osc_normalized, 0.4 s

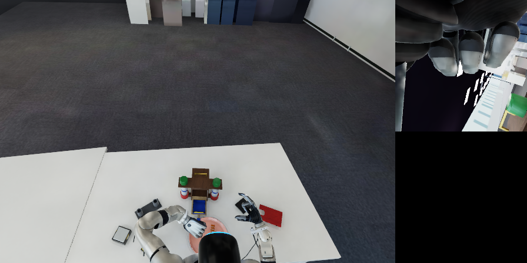R 252 -134 258, 20 98 5, -91 20 -35, 75, tips -23 -49 126, -21 -145 121, -1 -82 78, 13 -84 73, 29 -89 66. L 226 24 60, 21 -23 -95, -76 -65 -1, 17, tips 22 76 131, 19 105 130, 20 80 82, 32 83 75, 44 86 63. Camera -127 66 1125, 68 -3 -73, -1 -100 3

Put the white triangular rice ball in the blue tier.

[0.000, 0.000, 0.000, 0.000, 0.000, 0.000, -0.79, 0.000, 0.000, 0.000, 0.000, 0.000, 0.000, 0.000, 0.000, 0.000, 0.000, 0.000, 0.000, 0.000, 0.000, 0.000, 0.102, -0.033, 0.076, -0.143, 0.015, 0.546, 1.00, 0.000, 0.000, 0.000, 0.000, 0.000, 0.000, 0.000, 0.000, 0.000, 0.000, 0.000, 0.000, 0.000, 0.000, 0.000]
